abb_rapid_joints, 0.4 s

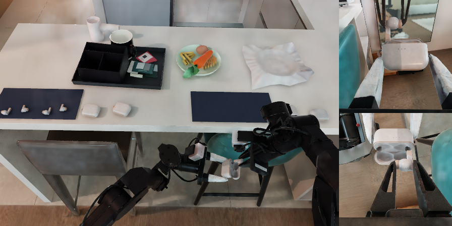R joints 9 126 -109 66 26 -71, 375 -200 51, 7 44 -90, 99 -14 1, 23. L joints -39 167 -101 -79 -57 -15, 369 -156 5, -15 -98 10, -99 15 0, 60. Camera 5 15 751, 61 2 -79, 6 -100 2
T_ROB_R: MoveAbsJ [9.0,125.9,-108.6,65.6,25.6,-70.8], vmax, fine, tool0;
T_ROB_R: g_MoveTo 23.2;
T_ROB_L: MoveAbsJ [-39.2,167.1,-101.5,-79.1,-57.5,-15.4], vmax, fine, tool0;
T_ROB_L: g_MoveTo 59.5;

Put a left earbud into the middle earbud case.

T_ROB_R: MoveAbsJ [9.0,126.2,-108.1,65.2,25.6,-70.7], vmax, fine, tool0;
T_ROB_R: g_MoveTo 0.0;
T_ROB_L: g_MoveTo 19.0;
